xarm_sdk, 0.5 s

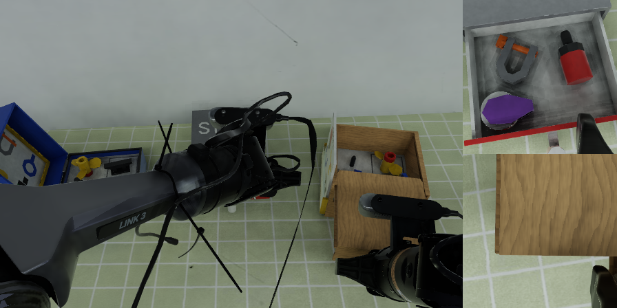R 258 -149 67, 43 -7 -90, -18 -98 -1, 14. L 407 25 100, 58 -7 -81, -12 -99 0, 30. Camera 24 42 581, 67 2 -74, -1 -100 -4
right.set_servo_cartesian([258.4, -149.4, 66.7, -179.4, -25.5, -10.6])
right.set_gripper_position(119)
left.set_servo_cartesian([407.1, 25.0, 100.0, 179.8, -35.9, -6.9])
left.set_gripper_position(252)

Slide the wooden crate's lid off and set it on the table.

right.set_servo_cartesian([255.7, -150.1, 70.1, -179.1, -25.5, -11.4])
right.set_gripper_position(99)
left.set_servo_cartesian([407.0, 25.0, 99.8, 179.7, -35.8, -6.7])
left.set_gripper_position(251)
